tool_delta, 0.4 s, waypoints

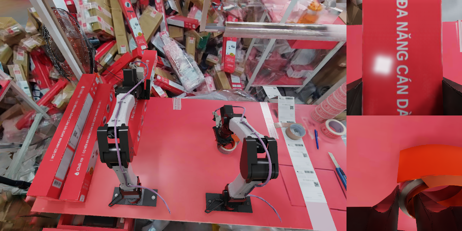R 262 879 388, -5 99 12, 99 3 15, 18. L -169 734 623, 8 66 75, 100 -2 -9, 75. Camera 913, 1 83 55, 100 -1 0

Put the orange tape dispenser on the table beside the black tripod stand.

R498502502496499499482 L539552484505512497490
